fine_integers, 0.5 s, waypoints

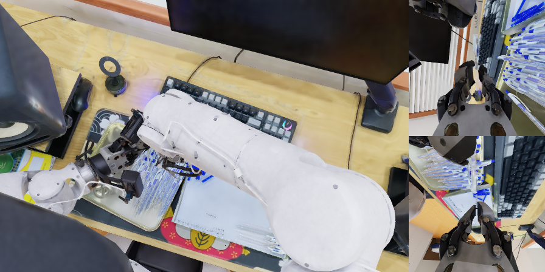R 362 -4 139, 0 0 -100, 98 -22 0, 4. L 373 96 109, 78 -59 -22, -38 -17 -91, 8. Camera 205 -112 958, 25 8 -96, 31 -95 0
36171,-403,13948,24492,19622,54,352,37279,9646,10863,-13427,17703,-17026,796

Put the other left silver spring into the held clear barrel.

36077,3,14062,24513,19671,55,0,37281,9636,10862,-13429,17708,-17035,0
